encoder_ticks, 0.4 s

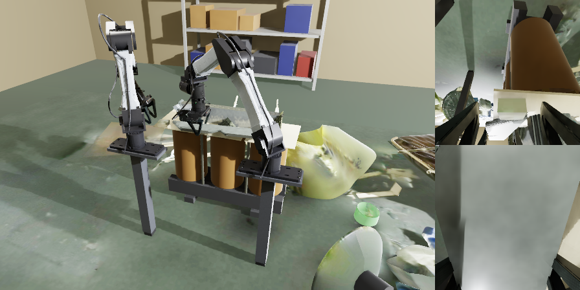R joints 55 128 95 -58 1 -36, 239 90 430, -1 -3 -100, 100 3 -1, 76. L joints 34 103 56 -57 25 -60, 234 321 449, 5 -47 -88, 99 12 -1, 63. Camera -820 -340 986, 83 28 -49, 32 -95 0
2678,3509,3132,1383,2056,1635,76,2431,3219,2683,1399,2331,1362,63

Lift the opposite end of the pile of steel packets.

2671,3499,3178,1344,2063,1654,36,2431,3219,2683,1399,2331,1362,63
